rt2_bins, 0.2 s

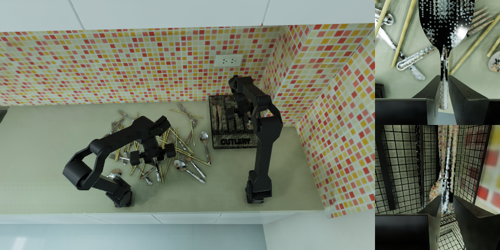R 367 -314 66, -6 -42 -91, 0 -91 42, 11. L 133 139 72, -22 -3 -98, 20 -98 -1, 8. Camera -192 -15 896, 54 1 -84, -2 -100 -3

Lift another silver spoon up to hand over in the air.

0 129 128 125 128 141 128 255 128 128 127 128 128 128 255
